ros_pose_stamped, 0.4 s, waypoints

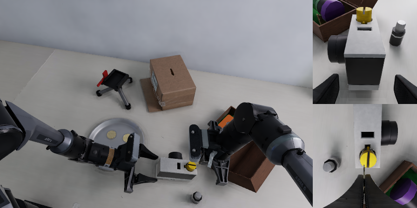R 248 -135 139, -7 27 -96, 98 22 0, 1. L 220 1 61, 18 -85 -50, -98 -21 1, 64. Camera 1 -67 688, 58 15 -80, 25 -97 0
right_pose: {position: {x: 0.2485, y: -0.1354, z: 0.1386}, orientation: {x: -0.619, y: -0.773, z: -0.086, w: 0.111}}
right_gripper: {position: 0.0007}
left_pose: {position: {x: 0.2201, y: 0.0014, z: 0.0612}, orientation: {x: 0.674, y: -0.542, z: 0.387, w: 0.320}}
left_gripper: {position: 0.0641}

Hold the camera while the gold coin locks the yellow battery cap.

right_gripper: {position: 0.0000}
left_pose: {position: {x: 0.2285, y: -0.0228, z: 0.0497}, orientation: {x: 0.671, y: -0.540, z: 0.398, w: 0.316}}
left_gripper: {position: 0.0643}
